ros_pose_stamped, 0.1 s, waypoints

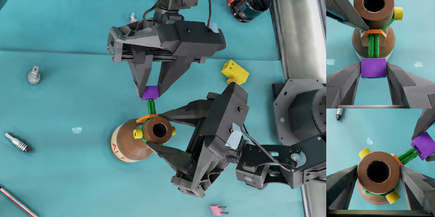R -36 -18 163, 37 61 -70, 86 -51 0, 43. L 32 -14 151, -72 0 -70, -3 100 3, 25. Camera -114 199 696, 19 -38 -90, -9 -92 37
right_pose: {position: {x: -0.0360, y: -0.0180, z: 0.1632}, orientation: {x: -0.801, y: -0.458, z: -0.336, w: 0.189}}
right_gripper: {position: 0.0433}
left_pose: {position: {x: 0.0320, y: -0.0140, z: 0.1512}, orientation: {x: 0.020, y: -0.921, z: -0.008, w: 0.389}}
left_gripper: {position: 0.0251}

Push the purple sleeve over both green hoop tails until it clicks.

right_pose: {position: {x: -0.0359, y: -0.0179, z: 0.1632}, orientation: {x: -0.799, y: -0.462, z: -0.333, w: 0.192}}
right_gripper: {position: 0.0000}
left_pose: {position: {x: 0.0287, y: -0.0135, z: 0.1530}, orientation: {x: 0.021, y: -0.923, z: -0.004, w: 0.385}}
left_gripper: {position: 0.0000}
